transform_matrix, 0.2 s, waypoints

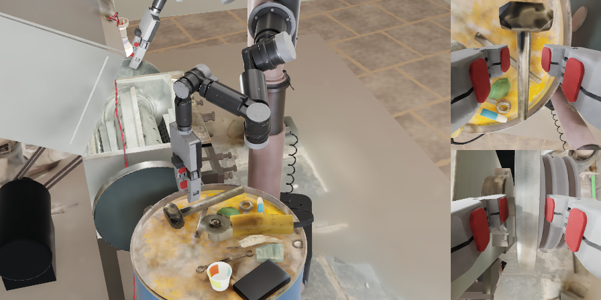R 663 -285 88, 44 17 -88, 36 -93 0, 62. L 238 606 99, 0 -1 -100, 58 -81 0, 55. Base. Head 14 58. Camera -56 1996 1378, 9 -79 -61, -99 -12 0
right matrix: 0.823 0.355 0.443 0.663 0.313 -0.935 0.169 -0.285 0.474 -0.001 -0.880 0.088; gripper: 0.062
left matrix: 0.815 0.580 -0.002 0.238 0.580 -0.815 -0.006 0.606 -0.005 0.004 -1.000 0.099; gripper: 0.055
base: 0.000 0.000 0.000
head: 0.246 1.012

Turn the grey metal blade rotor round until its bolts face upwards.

right matrix: 0.824 0.355 0.442 0.657 0.311 -0.935 0.172 -0.286 0.474 -0.005 -0.880 0.086
left matrix: 0.814 0.580 -0.002 0.238 0.580 -0.814 -0.006 0.606 -0.005 0.004 -1.000 0.099
head: 0.244 1.014
